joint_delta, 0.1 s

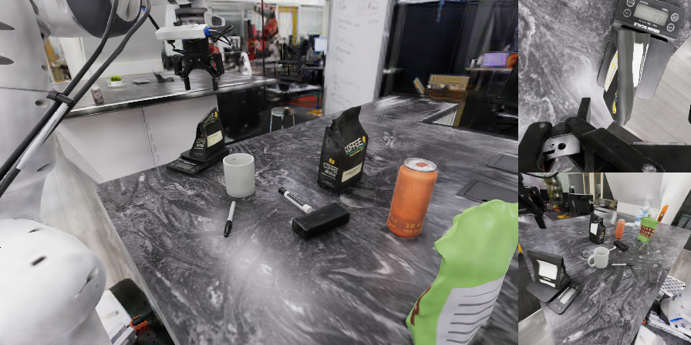R joints 15 16 20 -77 -6 93 7, 549 331 238, 0 0 -100, -44 90 0, 89. Camera 27 -371 386, 66 60 -46, 66 -75 -3

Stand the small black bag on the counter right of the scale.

R499498500493501503500500
